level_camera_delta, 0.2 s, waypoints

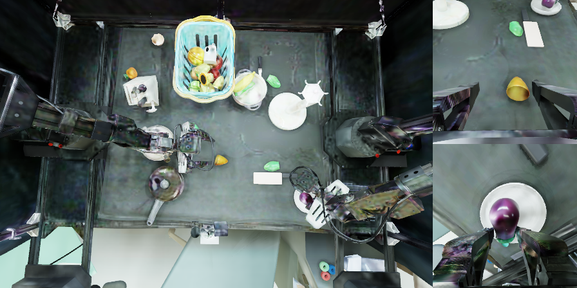R 327 673 -129, 1 99 -13, 71 9 70, 27. L -13 639 44, 86 50 -9, -6 -8 -100, 61. Camera 717, 1 99 10, 100 -1 0

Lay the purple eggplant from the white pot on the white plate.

R506513508502501497473 L500500500500500500500
